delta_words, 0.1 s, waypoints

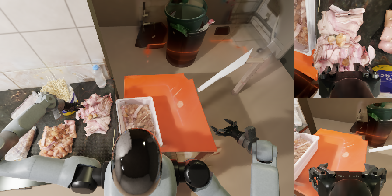R 424 963 401, -35 59 73, 91 3 41, 102. L -459 1066 548, 29 89 34, -88 39 -26, 41. Camera 1201, 0 86 51, 100 0 0

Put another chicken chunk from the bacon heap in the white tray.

L up 1 away 1 tipaway 0 open 1
